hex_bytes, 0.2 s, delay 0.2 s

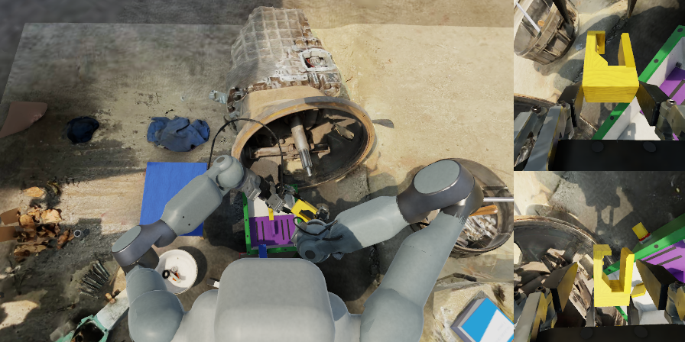R 183 1301 359, 13 87 47, -52 46 -72, 66. L 130 1329 410, 78 60 -19, -56 52 -65, 52. Camera 1583, -1 93 38, 100 1 0

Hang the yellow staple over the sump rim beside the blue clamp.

80080480380080080058081083377D7C07A491FE3B
